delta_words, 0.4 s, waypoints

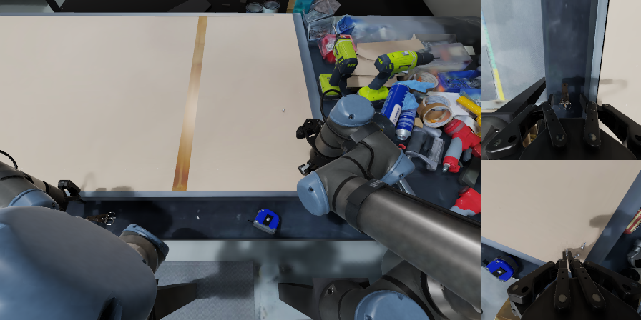R 235 655 296, 0 100 0, 89 0 45, 6. L -485 662 166, 0 100 0, -1 0 100, 60. Camera 692, 1 89 46, 100 -1 0

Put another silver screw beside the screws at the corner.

R down 8 near 1 tipaway 0 close 6 L right 0 tipaway 0 open 1
